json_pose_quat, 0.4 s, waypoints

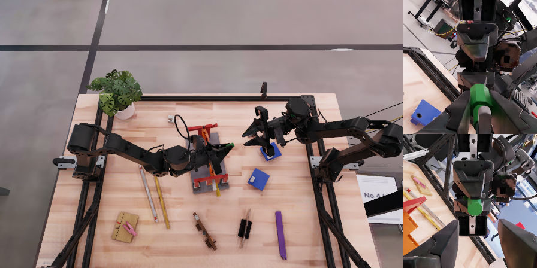R 64 -131 221, -40 92 0, 58 26 77, 29. L 37 -70 219, 40 -92 0, -70 -30 64, 15. Camera -303 8 1029, 43 1 -90, 1 -100 -1
{"right": {"position": [0.064, -0.131, 0.221], "rotation": [0.370, -0.098, -0.701, -0.602], "gripper": 0.029}, "left": {"position": [0.037, -0.070, 0.219], "rotation": [0.568, 0.687, -0.161, 0.423], "gripper": 0.015}}

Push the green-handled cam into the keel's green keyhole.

{"right": {"position": [0.044, -0.086, 0.220], "rotation": [0.371, -0.104, -0.698, -0.603]}, "left": {"position": [0.035, -0.071, 0.218], "rotation": [0.568, 0.687, -0.162, 0.423], "gripper": 0.000}}
